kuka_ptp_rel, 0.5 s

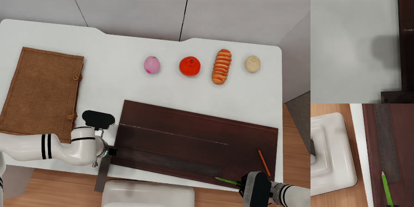R joints -8 57 64 117 -104 58 -58, 152 -296 98, 5 25 -97, 98 -18 0, 7. L joints -41 -92 -29 -99 -50 72 108, 214 167 22, 0 0 -100, -9 -100 0, 32. Camera 177 -14 971, 24 3 -97, 11 -99 0

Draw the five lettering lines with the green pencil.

R: PTP_REL {A1 8.62, A2 9.89, A3 -5.65, A4 9.52, A5 -15.04, A6 9.00, A7 21.37}
R: GRIP(0.0)
L: PTP_REL {A1 -0.02, A2 -0.02, A3 -0.05, A4 0.08, A5 -0.02, A6 -0.01, A7 -0.03}
L: GRIP(0.0)
